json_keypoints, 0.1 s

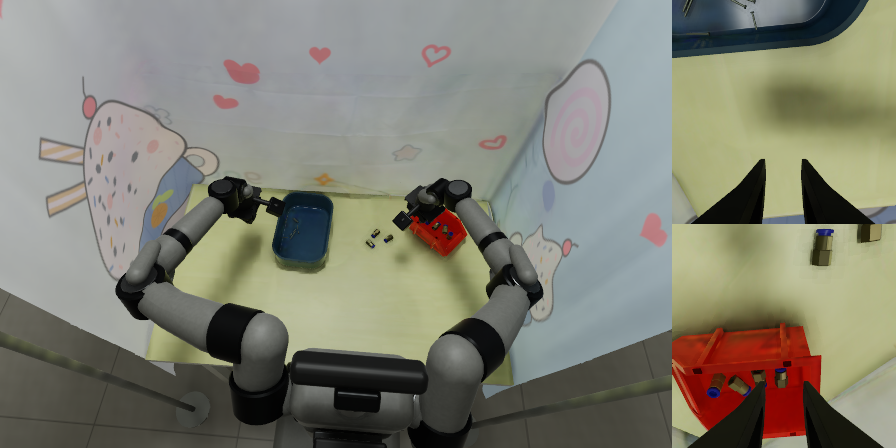R 548 -184 118, 7 -2 -100, 70 71 3, 24. L 478 309 153, 1 0 -100, -99 13 -1, 22. Camera -100 34 1182, 49 2 -87, 8 -100 2
{"right": {"points": [540.2, -181.7, 237.7, 532.9, -199.6, 117.2, 563.6, -168.5, 118.7]}, "left": {"points": [477.6, 309.7, 272.7, 457.5, 311.9, 152.6, 499.1, 306.5, 152.9]}}

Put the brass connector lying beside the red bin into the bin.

{"right": {"points": [535.4, -127.6, 219.3, 521.2, -143.3, 99.3, 552.4, -113.5, 99.4]}, "left": {"points": [477.6, 309.7, 272.7, 457.9, 311.9, 152.6, 498.7, 306.6, 152.8]}}
